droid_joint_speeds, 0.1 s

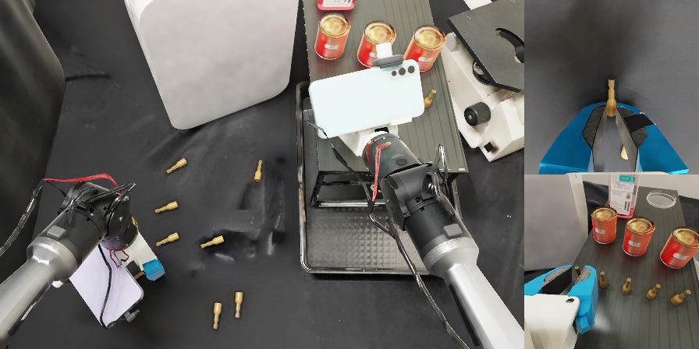R joints 15 84 -63 -7 17 145, 485 -152 200, 81 15 -57, 18 -98 0, 18. L joints -17 87 -54 0 61 -13, 238 174 10, 0 0 -100, 78 62 0, 11. Camera 47 -20 886, 40 -1 -92, 1 -100 2

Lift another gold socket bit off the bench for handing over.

[0.01, -0.23, 0.06, 0.07, 0.18, -0.06, 0.87, 0.00, -0.10, -0.15, 0.00, 0.25, 0.01, 0.98]
